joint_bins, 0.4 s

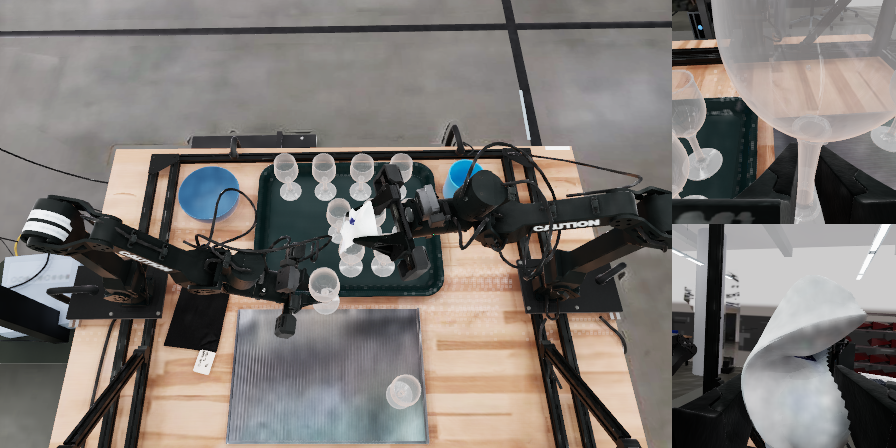R joints -5 79 52 43 -18 2, -13 -20 413, -23 94 27, 97 22 5, 39. L joints -7 87 35 33 -2 0, -50 33 167, -9 -93 -35, -100 10 -1, 8. Camera -302 4 1047, 42 1 -91, -1 -100 -1

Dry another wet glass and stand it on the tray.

128 128 128 128 128 128 112 140 79 158 49 130 128 0
